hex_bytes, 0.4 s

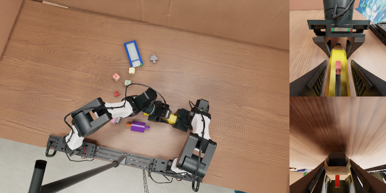R 147 1149 160, -48 87 16, -31 0 -95, 50. L 111 1123 171, 81 52 -27, -31 -1 -95, 53. Camera 1172, 0 97 24, 100 0 0

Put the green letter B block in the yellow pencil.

9CD80D6D07F08027F38FC8867D75D38C473366F728
